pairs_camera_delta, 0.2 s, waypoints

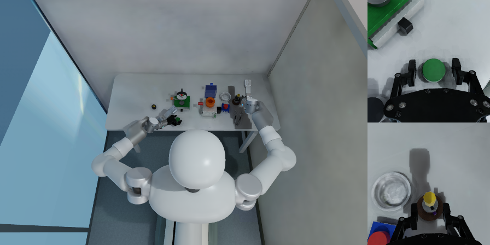R 390 -177 1454, -1 -34 94, 100 0 1, 35. L -44 -25 1459, 60 -17 78, 65 67 -35, 48. Camera 1303, 0 -47 -89

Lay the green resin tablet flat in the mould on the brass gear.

R: position x=+0 y=+0 z=+0 grip=+1 | L: position x=+0 y=+2 z=+2 rotation rx=+0.0 ry=+0.0 rz=-0.1 grip=-28
